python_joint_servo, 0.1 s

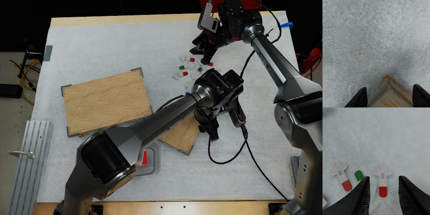R joints 15 128 -108 50 -34 -65, 514 -51 83, 19 62 -76, 96 -29 0, 29. L joints -51 119 -97 74 -1 12, 270 -60 59, 1 -1 -100, -96 -29 0, 44. Camera 18 48 837, 36 2 -93, -1 -100 -2
right.servo_j([0.268, 2.239, -1.877, 0.876, -0.588, -1.142])
right.gripper.move(0.029)
left.servo_j([-0.889, 2.074, -1.693, 1.293, -0.019, 0.215])
left.gripper.move(0.044)

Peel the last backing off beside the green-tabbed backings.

left.servo_j([-0.886, 2.126, -1.676, 1.303, -0.017, 0.224])
left.gripper.move(0.000)
